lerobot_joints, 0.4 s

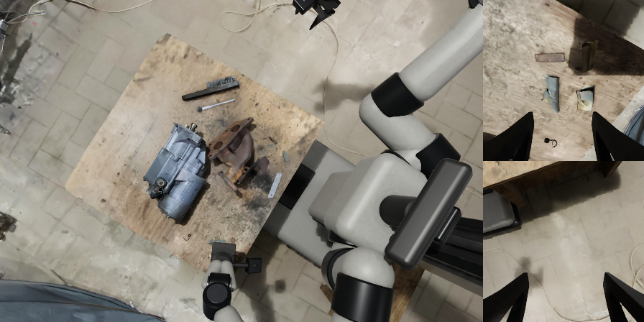R joints 0 131 -11 -115 55 -14 -55, 372 -392 181, 11 41 -90, 96 -27 0, 61. L joints -83 99 -109 -118 -51 -33 -37, 179 335 94, 1 0 -100, -49 87 -1, 47. Camera 258 120 1021, 4 -6 -100, -83 -56 0
{"right_j1.pos": 0.2, "right_j2.pos": 131.3, "right_j3.pos": -11.2, "right_j4.pos": -115.0, "right_j5.pos": 55.1, "right_j6.pos": -14.1, "right_j7.pos": -55.2, "right_grip.pos": 68, "left_j1.pos": -83.1, "left_j2.pos": 98.9, "left_j3.pos": -108.7, "left_j4.pos": -118.4, "left_j5.pos": -51.0, "left_j6.pos": -33.4, "left_j7.pos": -37.2, "left_grip.pos": 53}

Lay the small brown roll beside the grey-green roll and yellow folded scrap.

{"right_j1.pos": 0.2, "right_j2.pos": 131.3, "right_j3.pos": -11.2, "right_j4.pos": -115.0, "right_j5.pos": 55.1, "right_j6.pos": -14.1, "right_j7.pos": -55.2, "right_grip.pos": 69, "left_j1.pos": -84.0, "left_j2.pos": 99.4, "left_j3.pos": -106.3, "left_j4.pos": -115.7, "left_j5.pos": -49.3, "left_j6.pos": -37.8, "left_j7.pos": -37.4, "left_grip.pos": 54}
